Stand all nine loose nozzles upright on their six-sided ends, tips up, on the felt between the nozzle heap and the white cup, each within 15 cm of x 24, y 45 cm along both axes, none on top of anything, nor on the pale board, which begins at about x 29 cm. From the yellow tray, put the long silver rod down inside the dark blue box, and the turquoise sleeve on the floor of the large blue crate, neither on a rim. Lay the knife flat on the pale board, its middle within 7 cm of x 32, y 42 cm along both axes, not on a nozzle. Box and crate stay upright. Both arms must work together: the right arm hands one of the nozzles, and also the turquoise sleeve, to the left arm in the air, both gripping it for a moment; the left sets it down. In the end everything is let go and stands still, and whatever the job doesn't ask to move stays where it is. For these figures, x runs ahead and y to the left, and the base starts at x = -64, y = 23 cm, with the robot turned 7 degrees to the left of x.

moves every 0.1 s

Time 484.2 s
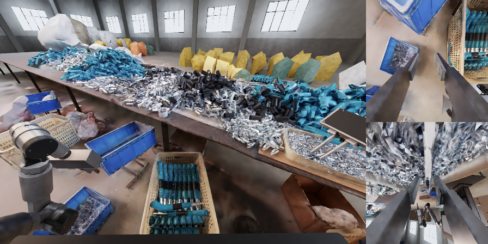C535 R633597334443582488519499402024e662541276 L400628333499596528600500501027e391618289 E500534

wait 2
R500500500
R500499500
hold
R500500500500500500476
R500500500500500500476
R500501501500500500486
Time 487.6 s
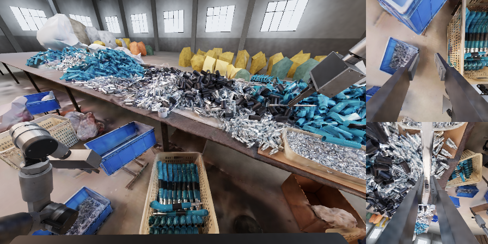C535 R605558369476591533450518415010e643520285 L400628333499596528600500501027e391618289 E500534

R435522591507514505490e447517562
R418537592506514508490e438530563
R408553582503514511490e431541559
R403567566501513513490e430550548
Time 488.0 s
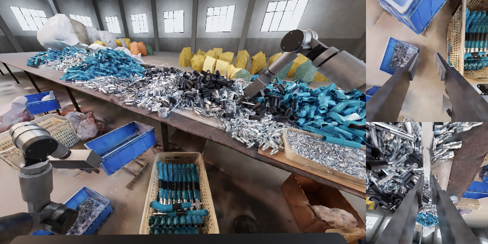C534 R570574405473585546429515431010e617532309 L400628333499596528600500502027e391618289 E500534

R407573546499511513490e435553535
R421569528497509511490e443548522
R438559514496507509490e454538512
R462537504497504505490e473524505
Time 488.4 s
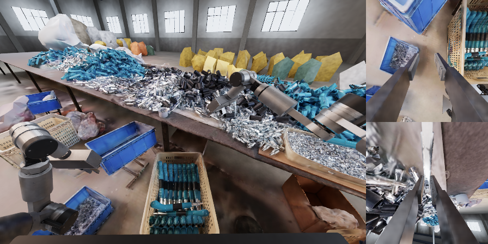C534 R539601415466582546420500440010e595550318 L400628333499596528600500502027e391618289 E500534

R485514500e490509501
R497503500
hold
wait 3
R500504500
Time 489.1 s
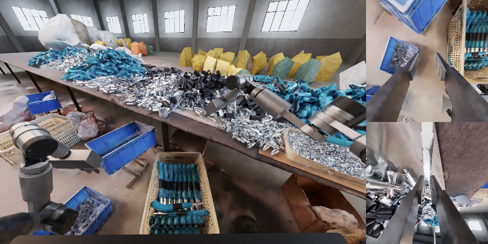C534 R537603416466582546419500441010e593552318 L400628333499596528600500501027e391618289 E500534

R500508500500501501490
R501510500
R501512500
R501512500
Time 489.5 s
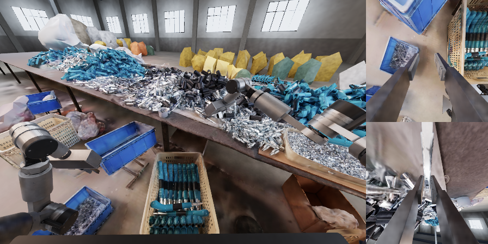C534 R537606416465582546419499442010e595554318 L400628333499596528600500501027e391618289 E500534

R500512500
R500508500
R500505500
R500503500500500500514
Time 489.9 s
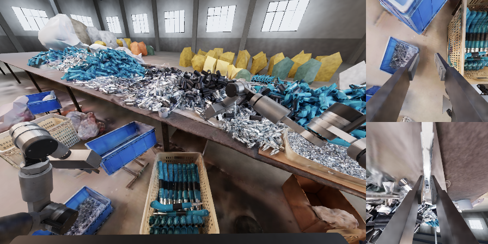C534 R537610416465582546419499442012e595556318 L400628333499596528600500501027e391618289 E500534

R500501500500500500514
R500500500500500500511
hold
hold
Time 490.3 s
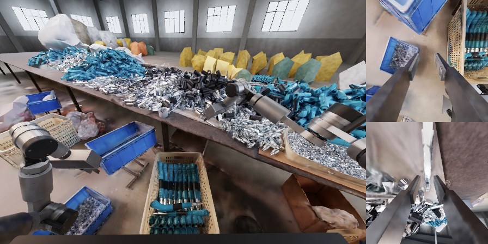C534 R537610416465582546419499442023e595556318 L400628333499596528600500501027e391618289 E500534

hold
R501491500
R501482499
R507468490500495496500
R515458482500491492500
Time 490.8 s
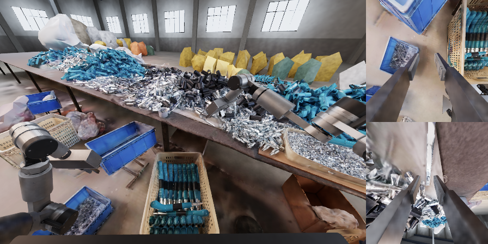C534 R540600413467583544422502438023e596550318 L400628333499596528600500501027e391618289 E500534

R516463482500489490500
R515470483500487488500
R510480488499489490500
R505487493499492493500
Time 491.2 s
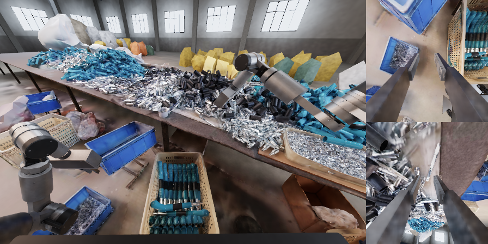C534 R546588407473588540435514426023e594540316 L400628333499596528600500501027e391618289 E500534

R501494497500496497500
hold
hold
hold
R501499499501499499500e503501500
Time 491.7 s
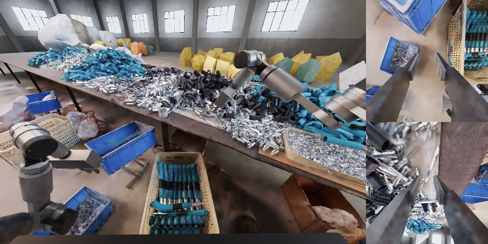C534 R546587407474588539437515424023e593539316 L400628333499596528600500502027e391618289 E500534

R503497495501497497500e506499500
R505495491502493493500e509497499
R508493487503489490500e513495498
R511494481503487487500e517494497
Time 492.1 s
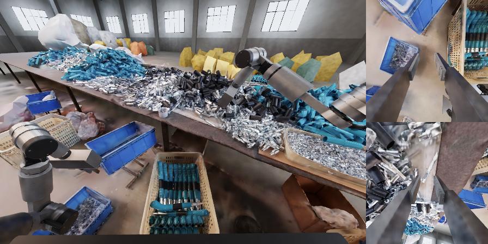C534 R548585402479590539449524417023e598538315 L400628333499596528600500501027e391618289 E500534

R516496476502485484500e520493496
R520500471501482482500e522492495
R525505466500481480500e525492493
R530511461498481478500e527492492
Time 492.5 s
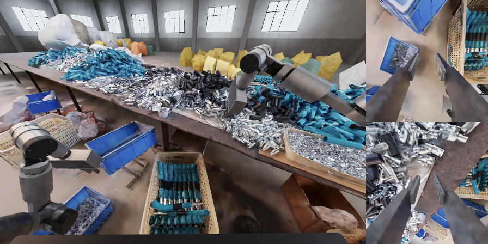C534 R558586389495593536482535408023e608534313 L400628333499596528600500501027e391618289 E500534

R536515457497481477500e527492490
R540517454495481477500e527493489
R544518452493482477500e526493489
R546519453492484477500e524493488
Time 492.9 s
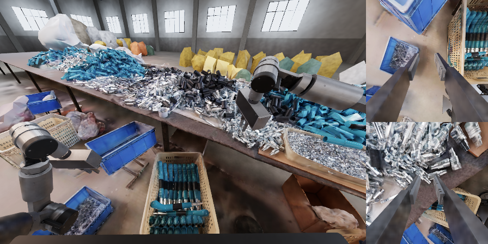C535 R576593369518593531520527406023e619531309 L400628333499596528600500501027e391618289 E500534

R546518454492485479500e522494488
R544515457491486481500e521496488
R540512462491489484500e517497490
R534509469493492487500e514497491
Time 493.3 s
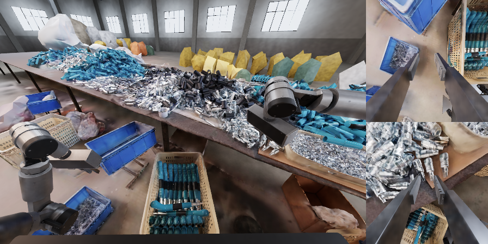C535 R594599352538589525543507410023e627529304 L400628333499596528600500501027e391618289 E500534

R525506477495493490500e510498493
R515503486497496495500e506499496
R506502495e503500498
hold
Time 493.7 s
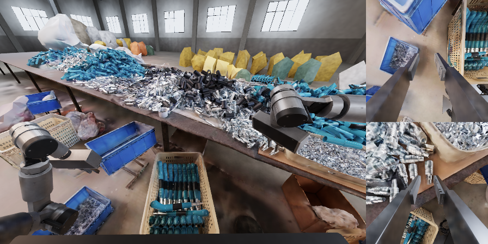C535 R600600347543587524548501412023e630528303 L400628333499596528600500502027e391618289 E500534

hold
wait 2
R501503499
R503507499499499499500
R504510499
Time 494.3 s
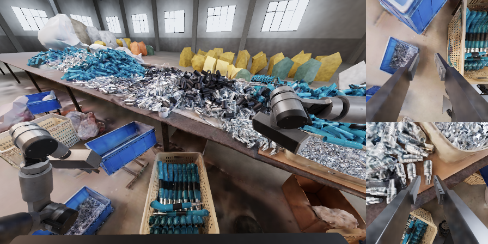C535 R600602346544587524548500412023e630529303 L400628333499596528600500502027e391618289 E500534

R503511499
R502510500
R501511500
R500511500
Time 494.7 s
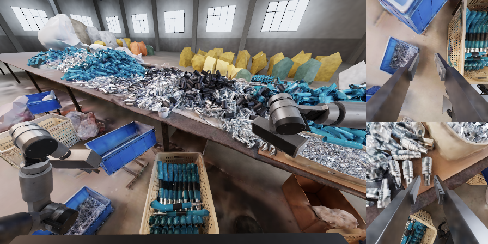C535 R601606346544587524549499413023e631531303 L400628333499596528600500502027e391618289 E500534

R500510500
R500507500
R500505500
R500503500500499500476
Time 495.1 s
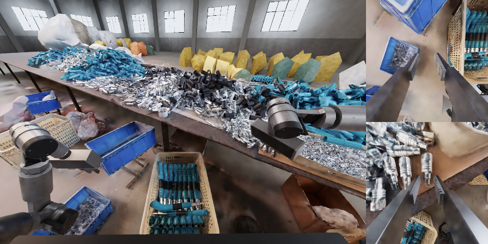C535 R601609346544587524549499413018e631532304 L400628333499596528600500502027e391618289 E500534

R500501500500499500476
R500500500500500500487
R500500500500500500490
R500501500500500500490
R500501500500500500490
R499491500
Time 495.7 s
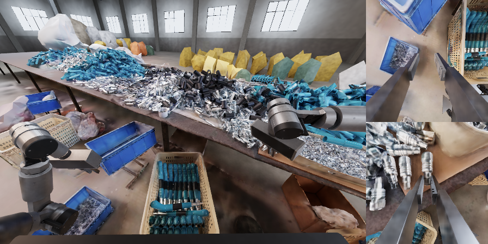C535 R601609346544587524549499413011e631532303 L400628333499596528600500502027e391618289 E500534

R499481501
R490468508501502506490
R481458514501503512490
R480463514501503515490
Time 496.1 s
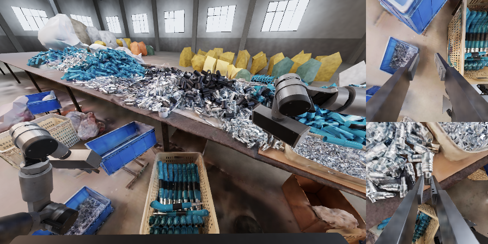C535 R596595350534591523547505412011e631527301 L400628333499596528600500502027e391618289 E500534

R481470514502504518490
R487481510502504515490
R493489505501503510490
R497495502500501505490
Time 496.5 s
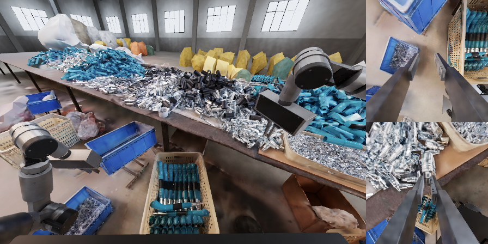C535 R591588353518596523541514410011e634526298 L400628333499596528600500502027e391618289 E500534

hold
hold
hold
R491502505501501503490e498503503
R468505518503502510490e492510511
